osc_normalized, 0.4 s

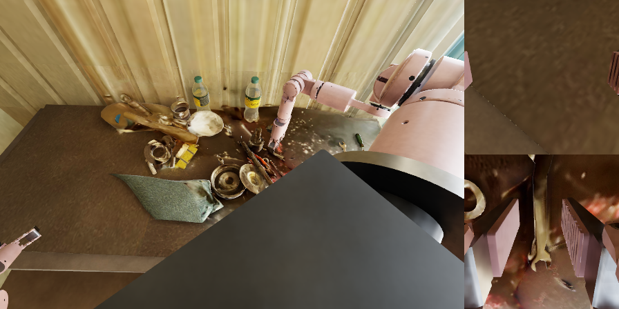R 402 -525 39, 1 0 -100, 30 -95 0, 29. L 585 435 97, 76 -1 -65, 2 -100 4, 81. Base. Head -35 54. Camera 52 -36 791, 47 -33 -82, -58 -81 0

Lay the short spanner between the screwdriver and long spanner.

[-0.048, -0.014, -0.135, -0.010, 0.001, 0.012, 0.25, 0.000, 0.000, 0.000, 0.000, 0.000, 0.000, -1.00, 0.000, 0.000, 0.000, 0.000, 0.000]
